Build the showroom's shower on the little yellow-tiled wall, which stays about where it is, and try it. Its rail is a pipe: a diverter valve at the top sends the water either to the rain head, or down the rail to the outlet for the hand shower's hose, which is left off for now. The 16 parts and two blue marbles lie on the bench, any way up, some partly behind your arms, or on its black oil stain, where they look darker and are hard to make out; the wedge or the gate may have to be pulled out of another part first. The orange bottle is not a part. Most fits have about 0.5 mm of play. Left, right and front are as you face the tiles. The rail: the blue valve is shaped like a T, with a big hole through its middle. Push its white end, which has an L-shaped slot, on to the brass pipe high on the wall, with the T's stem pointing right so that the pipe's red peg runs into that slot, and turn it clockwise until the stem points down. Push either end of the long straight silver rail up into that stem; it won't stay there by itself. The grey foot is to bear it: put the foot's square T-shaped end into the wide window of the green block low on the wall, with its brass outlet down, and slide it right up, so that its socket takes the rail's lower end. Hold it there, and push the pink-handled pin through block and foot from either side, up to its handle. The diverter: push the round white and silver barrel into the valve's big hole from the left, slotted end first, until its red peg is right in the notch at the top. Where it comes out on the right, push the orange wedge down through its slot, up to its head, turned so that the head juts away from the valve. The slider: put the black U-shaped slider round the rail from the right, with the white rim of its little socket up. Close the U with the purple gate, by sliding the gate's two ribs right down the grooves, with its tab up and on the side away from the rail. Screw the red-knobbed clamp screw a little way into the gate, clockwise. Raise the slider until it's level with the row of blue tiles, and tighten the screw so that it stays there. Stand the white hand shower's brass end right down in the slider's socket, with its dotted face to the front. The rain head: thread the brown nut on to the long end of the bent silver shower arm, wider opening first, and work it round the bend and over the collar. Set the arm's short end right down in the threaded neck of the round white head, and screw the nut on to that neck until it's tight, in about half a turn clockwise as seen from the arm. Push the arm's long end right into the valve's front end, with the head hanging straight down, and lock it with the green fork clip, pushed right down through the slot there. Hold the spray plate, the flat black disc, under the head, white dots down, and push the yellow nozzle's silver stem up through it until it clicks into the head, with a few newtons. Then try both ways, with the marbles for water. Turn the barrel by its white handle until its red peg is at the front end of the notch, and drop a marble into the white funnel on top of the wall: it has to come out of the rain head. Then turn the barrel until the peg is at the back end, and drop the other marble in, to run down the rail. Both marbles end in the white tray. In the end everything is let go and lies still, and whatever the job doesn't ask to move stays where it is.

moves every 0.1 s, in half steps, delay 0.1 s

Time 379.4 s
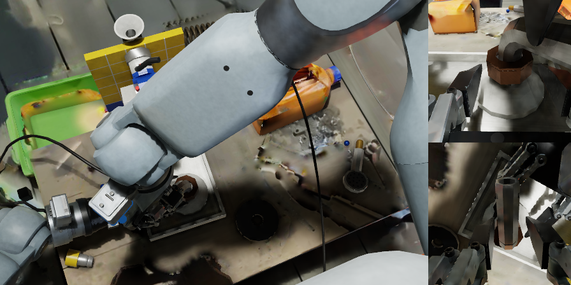C568 R478722313505600507423500564034e535581323 L485734322590526535536500407057e392659229

R502512501 L515502506
R502510501 L512502503
R500506500 L507502503
L506500500
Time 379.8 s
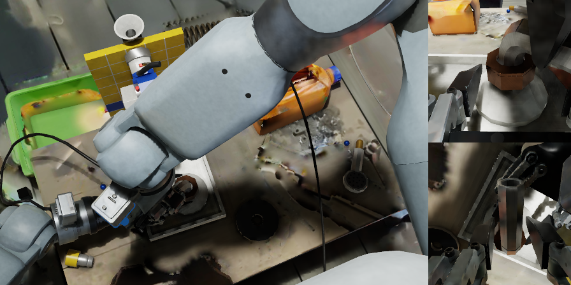C568 R478724313506600506423500564034e534582323 L487734323590526535536500407057e393660230

R499500502500500500467 L504498500502500501460
R500500500500500500467 L504498500502500501460
R500500500500500500478 L504498500500500500460
R500500500500500500479 L504498500500500500460
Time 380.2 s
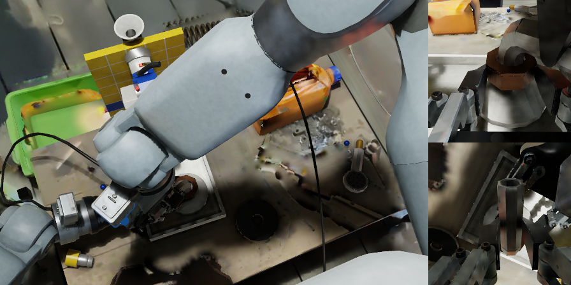C568 R478724313506600506423500564022e534582324 L487735323590527535536501407045e393660230

R500500500500500500479 L504496500500502500460
L504496500500502500460
L504496501e502506494
L504498501e502508494
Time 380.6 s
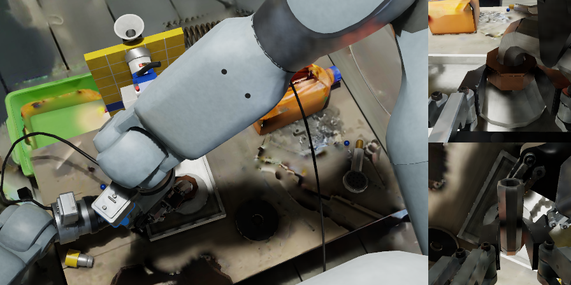C568 R478724313506600506423500564022e534582324 L487735323590527534535501406045e393660230

L504498501
L504498500
L504498500
L504498500
L504496500
L504496500
L504498500
L504498500
L504498501
L502498501
L504498500
R503500499497492503490
R507498499493484506490
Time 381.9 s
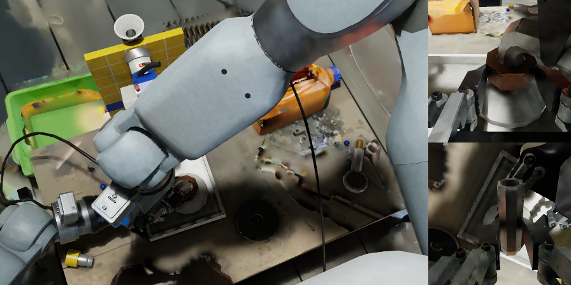C568 R478724313505600506422500563022e534582324 L487735323590527534536501407045e393661229

R510496497491482507490 L504500500501502498490
R512496498491482507490 L504500500
R514498497494474504490e536508517 L504500500500504500490
R516500493497466501490e530514516 L504500500500506500490
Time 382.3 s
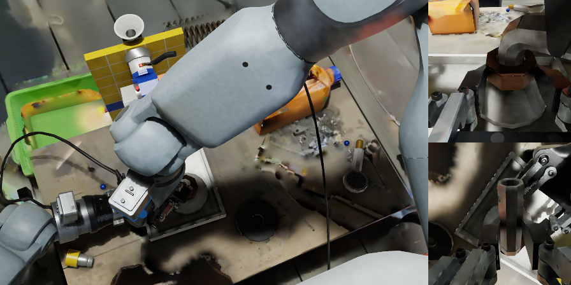C568 R480724313500600501414500551022e539581325 L487735323590527534535501406045e393661230

R513500490500464500490 L503500497500506500490
R514500493500464500490 L503500497500506500490
R517500494500464500490e525514514 L505500498500506500490
R519500497500464500490e535524520 L506500500501506498490e509512504
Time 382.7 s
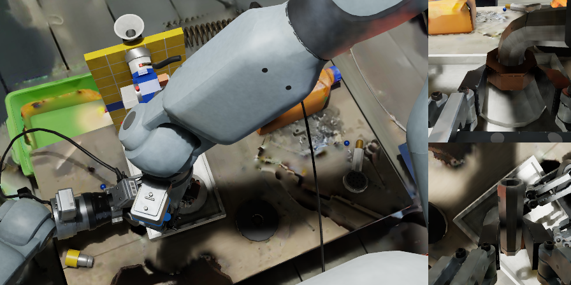C568 R482724312500600501404500526022e542581326 L487735323591527531532501405045e394661231

R513500494500466500490 L503500497501506498490e508512501
R515500495500464500490 L503502497500506500490
R516500498500462500490e527514513 L503500497
R517500500500464500490e536524519 L505500498500506500490
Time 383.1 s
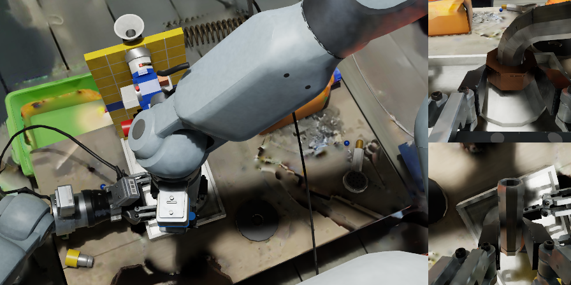C568 R486724311500600501400500499022e546583328 L487735323592527528529501404045e395663232

R513500499500466500490 L505500498500506500490
R514500501500464500490 L504500500500506500490
R517500505500464500490e527512508 L504500500500506500490
R517500505500464500490e532518513 L504500500500506500490
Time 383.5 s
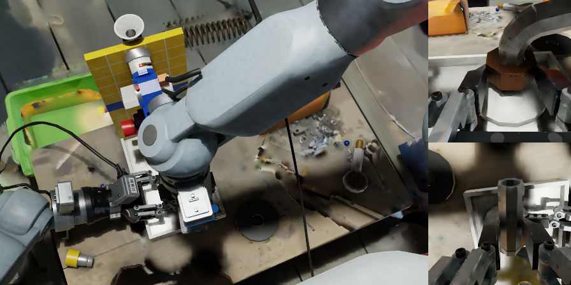C568 R489724312500600501404500472022e551585330 L487735323593527525526501403045e396663234

R514500503500464500490 L505500498501506498490e507512503
R513500505500464500490 L503500497501506498490e508514501
R514500508500464500490e525512508 L504500500
R516500509500466500490e529516509 L506500500500506500490
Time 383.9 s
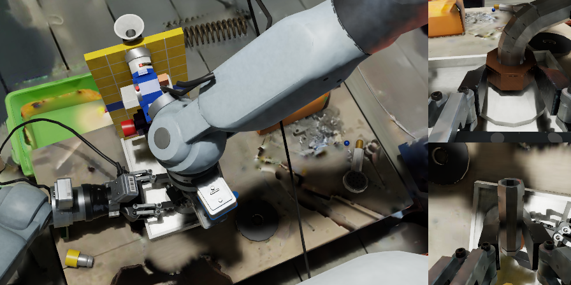C568 R491724313500600501415500447022e555586331 L487735323594527522522501403045e397665235

R512500507500466500490 L505500498500506500490
R512500509500464500490 L503500499500506500490
R511500511500464500490
R510500513500464500490e522510504 L506500500500506500490
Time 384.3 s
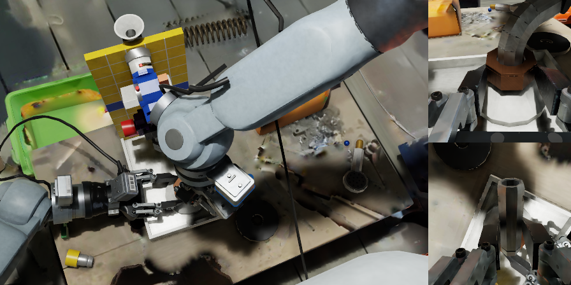C568 R494724315499600501432500426022e559588332 L487735323595527519519501402045e398665236

R510500513500466500490e522512504 L504498500500506500490
R507500514500466500490 Le509510506
R505500515502464501490 L502500501500504500490e509512504
R505500515502466501490 L504500501501506498490
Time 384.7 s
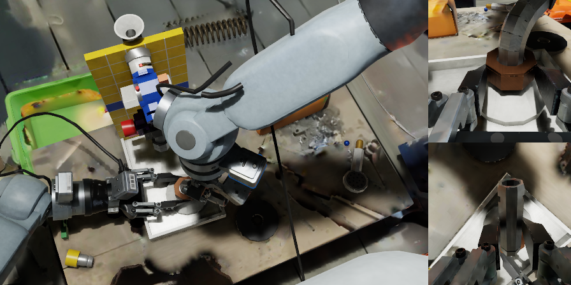C568 R496724317500600501455500411022e562588332 L487735322595527515516501401045e399666238

R504500517500466500490e494480493
R502500516500464500490e485472490 L503500503500504500490
R501500513502480501490 L503498503
R502500512502482501490 L505498504500504500490
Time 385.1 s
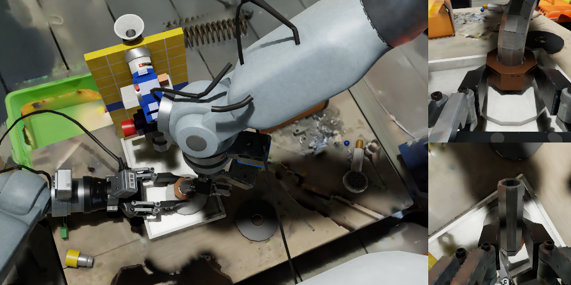C568 R497724319499600500478500402022e561586331 L487736322595527513513501401045e400667239

R502500516500470500490e481474488 L504498501
R500500511500480500490e469462481 L504500501
R499500513502480501490 L503500503501504498490
R500500517502470501490 L503500503
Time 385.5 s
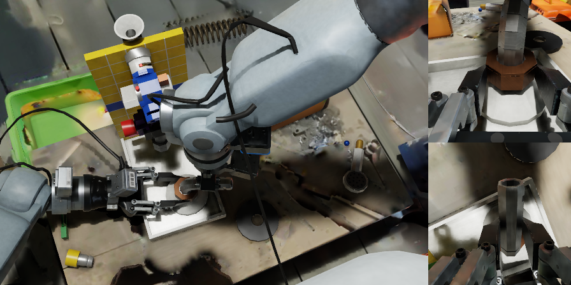C568 R497724321499600500495500400022e558582329 L487736322596527510511500401045e401667240

R499500513500480500490e471470482 L503500503e508510501
R498500506e468470483
R500500506 L503500503
L504500501
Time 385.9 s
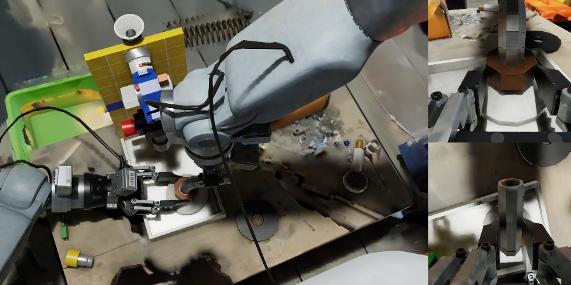C568 R497724323499600500506500400022e555578327 L487736322596526509509501400045e402668241

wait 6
R497500507502486501490 L502500501500502500490
R497500514502472501490 L502500501500504500490
R495500513500468500490e474480485 L500498500500506500490
R492500514500466500490e470478484
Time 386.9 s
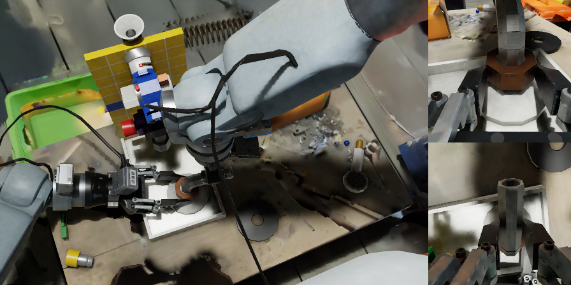C568 R498724324499600500519501402022e554578327 L487736323596526508508501400045e403668242

R492500514502466501490 L499498502502504501490
R492500514501468503490 L500498500502506501490
R494500509499482502490
R494500504
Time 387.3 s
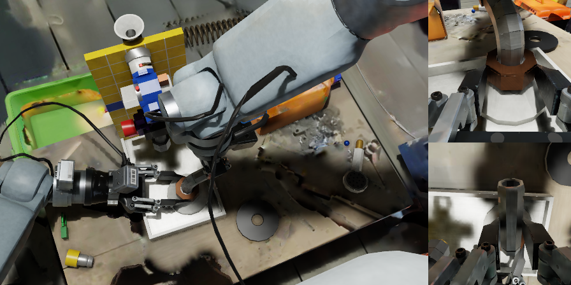C568 R497724327499600500541501409022e550575324 L488736322596527505505501400045e404668243

R495500502
R495500502
R496500500
R496500500
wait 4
R493500506500484500490
R491500512500468500490 L500500500500502500490
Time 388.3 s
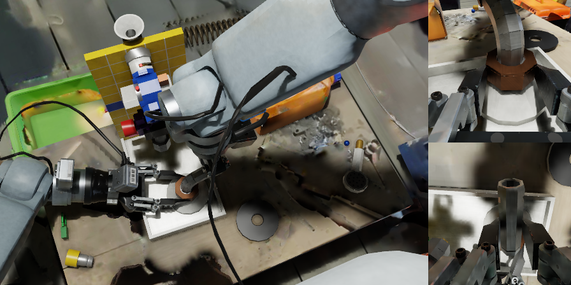C568 R497724327499600500543500410022e549575324 L487736322596527504504501400045e404668244

R494502509502478501490
R496502509502480501490e515514512 L502500501500504500490
R494500510500468500490e519520516
R494500509500480500490
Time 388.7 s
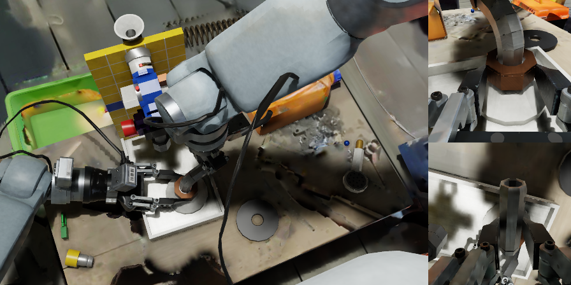C568 R495724329499600500561501420023e549575324 L487736323596527504504501400045e404668245

R496500505 L503500497
R497500503e509508506 L504500495
R497500503e509508506 L504500495
R497500503 L504500495
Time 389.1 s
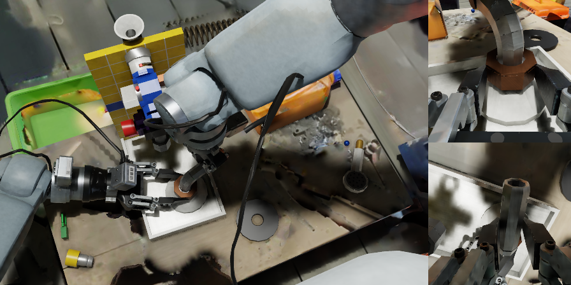C568 R495724329499600500565500424023e550577325 L487736323596527504503501400045e404668245

R499500504 L504500495
R499500504 L504500495
R499500504 L504500495
R499500504 L504500495
R499500504 L504498495
R499500504 L504498495
R499500504 L504500495
R499500504 L504500495
R499500504 L504498495
R499500504 L504498495500504500518
R499500504 L504500495500504500518
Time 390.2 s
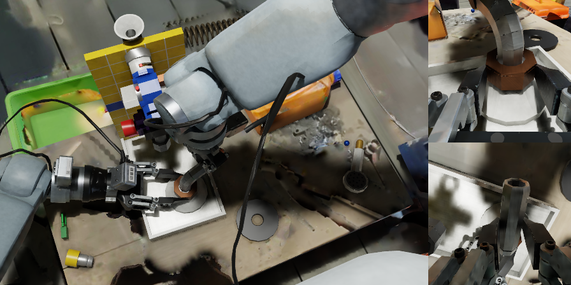C568 R495724329499600500565500424023e551577326 L487736323596527503503501400045e405668245

R499500504 L505500498500502500516
L497504507500496500505
L493504508
L491506507
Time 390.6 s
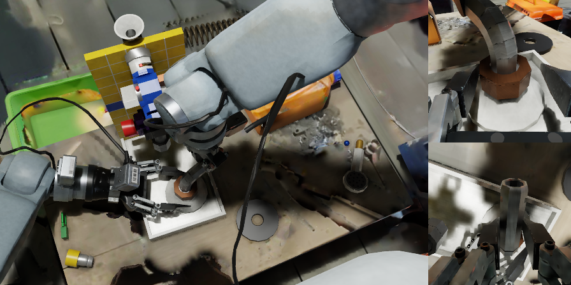C568 R495724330499600500565501424022e551577326 L488735322596526500500502400061e405668246

L491506507
L469500507
L446492506
L432492509499494504500
Re519516512 L437494512499494504500
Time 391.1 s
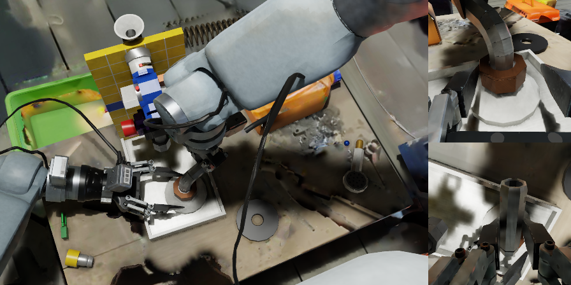C568 R495724330499600500565501424022e551577326 L484733321597526499499501400062e404668245

Re521518513 L461496512
R496488494 L470500512
R496478494 L472500510
R497480497 L474500511
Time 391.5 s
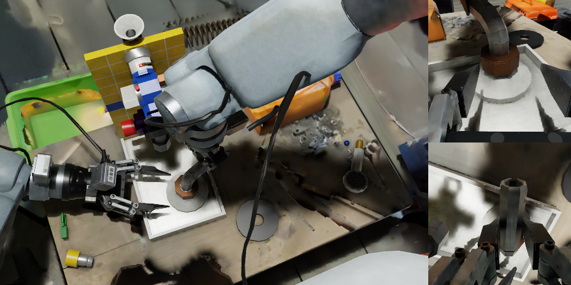C568 R495723330499600501565501424022e554579327 L478732321596526499499501400062e403666245

R498482495 L481502510
R499484493 L486504509
R496482494 L487504510e494488504
R498484495 L488504508e493488506
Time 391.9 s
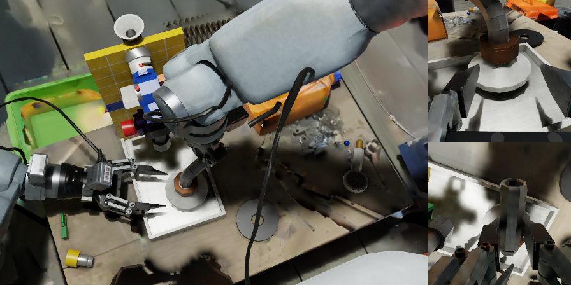C568 R495720331499600501565501424022e555576326 L477732321597526500499501400062e402666245

R499482493e513496499 L486506507
R499482493e513496499 L488504508
R496488494 L489502511
R498494495 L490504509
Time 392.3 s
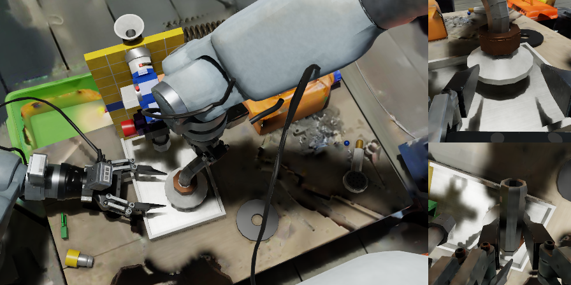C568 R495717330499600501565501424022e557575326 L477732321596526500499501400062e402664246

R500498496 L490504509
R500498496 L490504509
R500498496 L490504509
R500498496 L490504509
R500498496 L489502506
